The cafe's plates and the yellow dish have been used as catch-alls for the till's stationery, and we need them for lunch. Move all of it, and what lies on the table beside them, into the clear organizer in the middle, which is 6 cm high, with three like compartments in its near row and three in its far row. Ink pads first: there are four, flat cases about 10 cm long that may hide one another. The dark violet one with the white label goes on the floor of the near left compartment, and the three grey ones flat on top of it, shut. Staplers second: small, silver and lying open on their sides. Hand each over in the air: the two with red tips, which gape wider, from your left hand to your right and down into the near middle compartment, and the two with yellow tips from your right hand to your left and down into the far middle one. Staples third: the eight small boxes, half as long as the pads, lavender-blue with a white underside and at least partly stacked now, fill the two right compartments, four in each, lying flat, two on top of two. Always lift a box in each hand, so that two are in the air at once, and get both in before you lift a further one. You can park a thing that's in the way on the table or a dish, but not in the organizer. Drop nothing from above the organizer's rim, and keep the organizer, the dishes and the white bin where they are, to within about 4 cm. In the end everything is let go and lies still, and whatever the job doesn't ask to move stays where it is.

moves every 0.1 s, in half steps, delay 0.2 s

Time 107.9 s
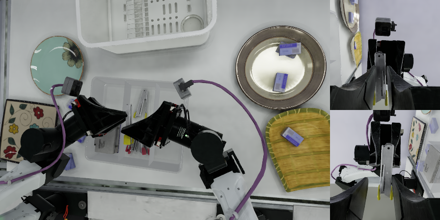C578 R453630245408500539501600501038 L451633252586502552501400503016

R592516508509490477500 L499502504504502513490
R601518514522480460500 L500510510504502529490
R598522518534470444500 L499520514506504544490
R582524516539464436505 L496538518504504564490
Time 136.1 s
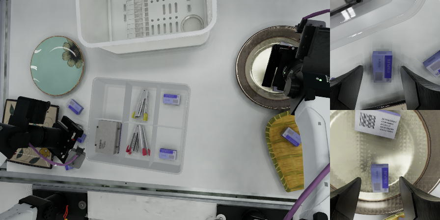C578 R546673274509594534598498479051 L393676233532593482452499412049

R500498500500500500490 L500500500500500500490
R500498500500500500490 L500500500500500500491
R500498500500500500490 L500500500500500500491
R500482500 L500482500
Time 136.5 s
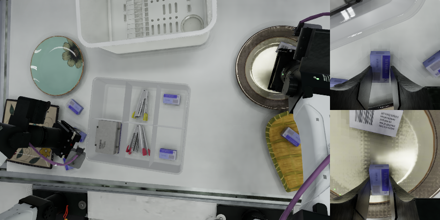C578 R546674274509594532598498479027 L393676233532593482452499412027

R500466500 L500466500
R494428499500496500490 L502426500
R490392500502494500490 L504386501
R451372492504470499490 L532350502502494500490
R413362477506448501490 L558334493500490500490
R365382459504422501490 L590362477496484501490
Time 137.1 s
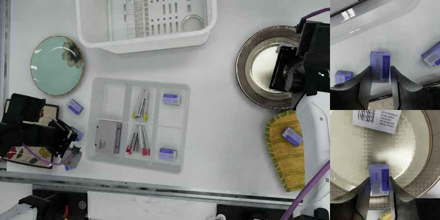C578 R546667274509595531598497480027 L394666236532593484453501412027

R336402451501404504490 L606394468490478500490
R329430446501396504490 L599448465487474502490
R332448444499394504490 L589480475490472500490
R336462445501394504490 L566504487490476500490
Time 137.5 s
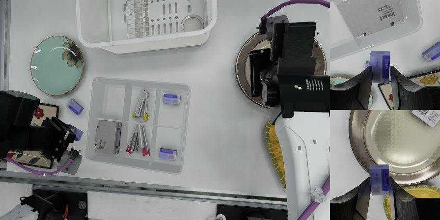C578 R524653269495594533598498522027 L410648235532594486455503411027

R336470445503394505490 L553510500496480497490
R335478447503394505490 L537502509501484496490
R337484449505396507490 L525494509503490495490
R348492453505404507490 L517492505503494495490
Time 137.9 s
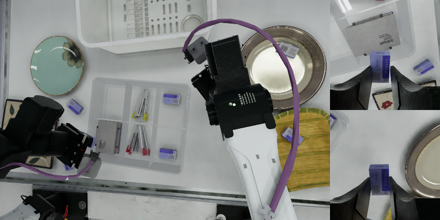C578 R501652263480595525577499563027 L416651232531594483461496408027

R361506460503410507490 L514492503
R388516467499426504490 L512492502
R407514473499438504490 L512492502
R429504480501452506490 L510492502
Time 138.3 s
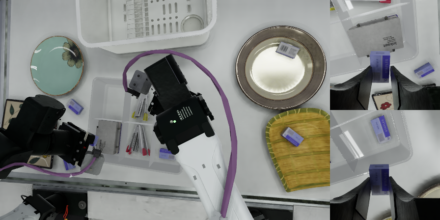C578 R476654255469594512535499594027 L418651233532594485465497406027

R442498484501462506490 L510494502
R460490488501474506490 L508494502
R473488493499484506490 L506494501
R485486493499490506490 L504494501
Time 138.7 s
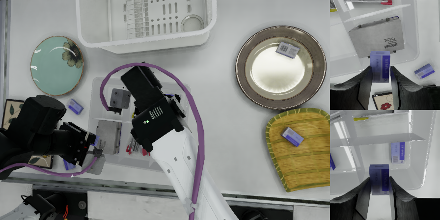C578 R467657252467594506515499599027 L418651233532594486465498406027

R487486493499494506490 L504494501
R489486494499496506490 L502494500
R489486494497496504490 L502494500
R489486494 L502494500
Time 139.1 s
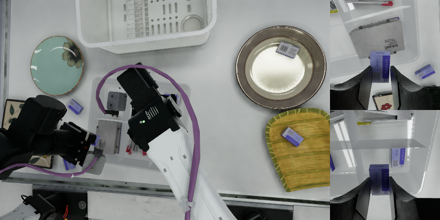C578 R467657252466594505513499599027 L419651233533593486465498406027

R491488496 L500494500
R495498493 L500494502
R501504494 L500496502
R503504496 L500496500
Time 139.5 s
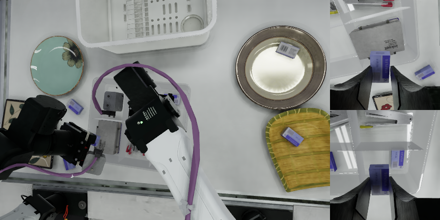C578 R465655252464593505511499599027 L419651233533593485465498406027

R502504498
R502504500
R502504500
hold
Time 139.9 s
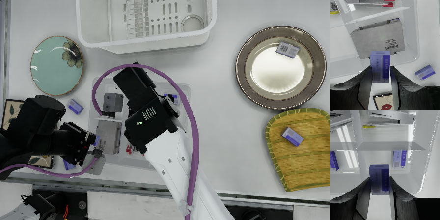C578 R465655252464593504511500599027 L419650233534593486465499406027

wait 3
R502516500
R502532498
R501560496498502502490
R501580496
R496586501
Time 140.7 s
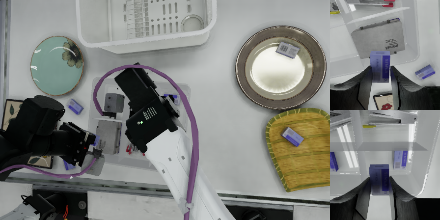C578 R466658251465594503511501599027 L419650233534593486465499406028

R493584505501502506490
R490564510505502507490
R487546512504502509490
R489524514505502507490
